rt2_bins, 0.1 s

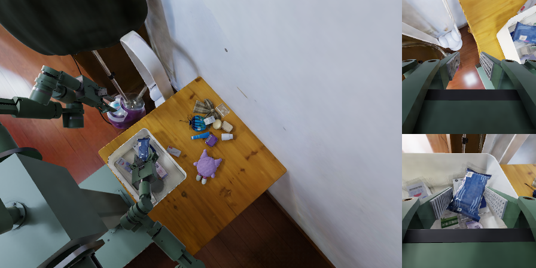R 343 55 74, 27 66 -70, 96 -22 16, 64. L 370 293 171, 23 -11 -97, -42 -91 0, 42. Camera 391 -299 1239, 18 21 -96, 77 -64 0

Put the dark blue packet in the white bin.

0 129 128 127 126 128 128 18 128 128 128 128 128 128 122
